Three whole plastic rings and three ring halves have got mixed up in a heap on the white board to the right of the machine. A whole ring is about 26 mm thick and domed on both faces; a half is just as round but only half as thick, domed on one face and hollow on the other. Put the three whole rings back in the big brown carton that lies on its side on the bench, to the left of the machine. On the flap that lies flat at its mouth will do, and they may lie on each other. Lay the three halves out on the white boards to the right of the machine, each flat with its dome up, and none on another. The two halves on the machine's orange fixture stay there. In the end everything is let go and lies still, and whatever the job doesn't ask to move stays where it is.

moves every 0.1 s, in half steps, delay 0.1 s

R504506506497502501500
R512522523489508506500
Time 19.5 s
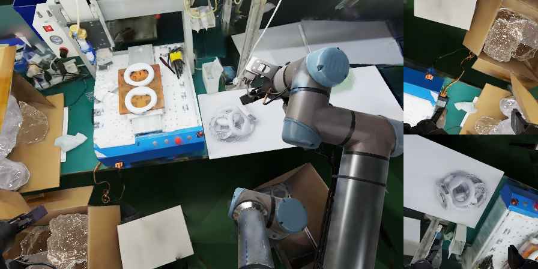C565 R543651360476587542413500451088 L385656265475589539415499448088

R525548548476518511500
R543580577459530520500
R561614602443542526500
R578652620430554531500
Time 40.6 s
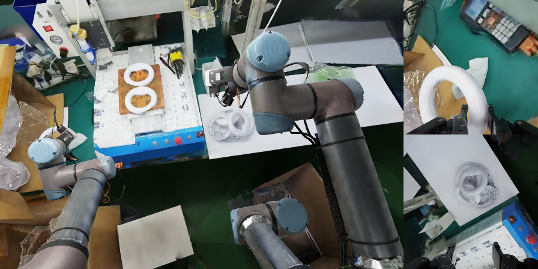C565 R524652363486591538454528416052 L349726340460585535570553451029

L366610448488474508490
L416570462491484505490
L449542476495490502490
L471522486497494501490
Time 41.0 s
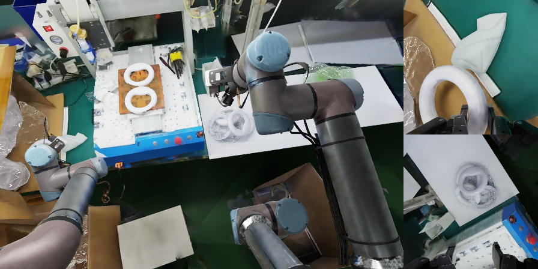C565 R524652363486591538454528416052 L332740334454585525573552457029

L486510492
L493504497
L496502498
hold
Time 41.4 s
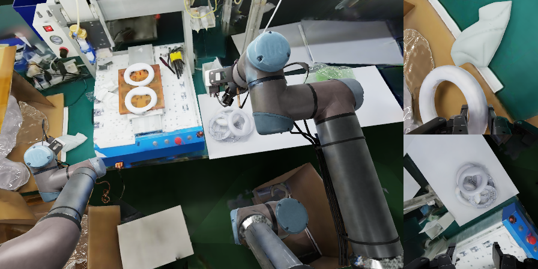C565 R524652363486591538454528416052 L329742333454585524574552457029

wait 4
L499510502
L497520503
L494528504501500503490
L494534504
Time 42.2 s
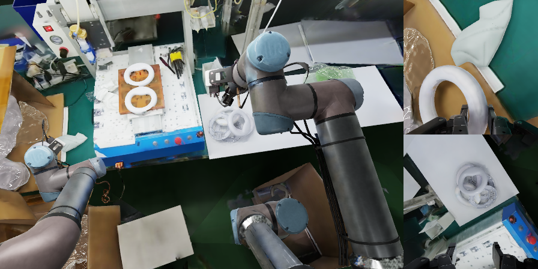C565 R524652363486591538454528416052 L329743333453585524574552458029

L493538506
L494540504
L495536502
L497532501
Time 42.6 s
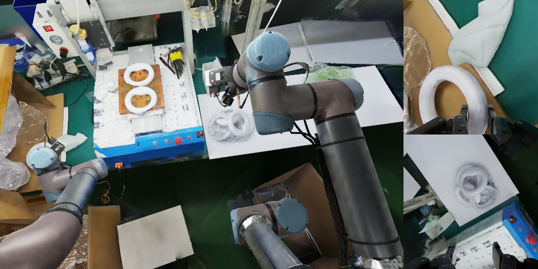C565 R524652363486591538454528416052 L328747334452585524574553458029

L498522499
L498514499
L501508498500500500517
L501506498500500500517
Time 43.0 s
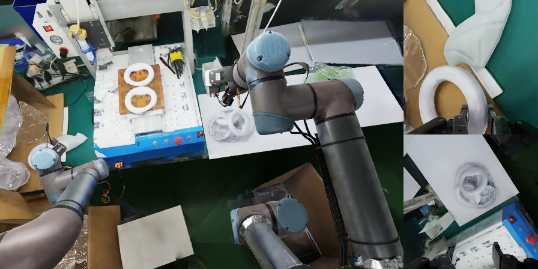C565 R524652363486591538454528416052 L328750334452584524573554458029

L501504498500500500517
L501504498498500499517
L504494495498500499517
L507482494
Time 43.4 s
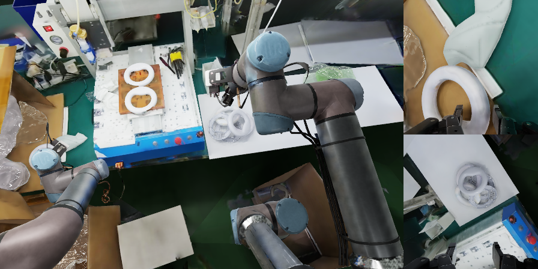C565 R524652363486591538454528416052 L328750334452584524573554458045

L511472494
L513460495
L515456495
L515454495
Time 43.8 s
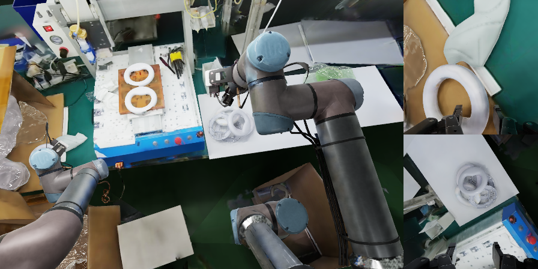C565 R524652363486591538454528416052 L329748333452585523574553458045

L515454495
L516454494
L512464497
L510474498
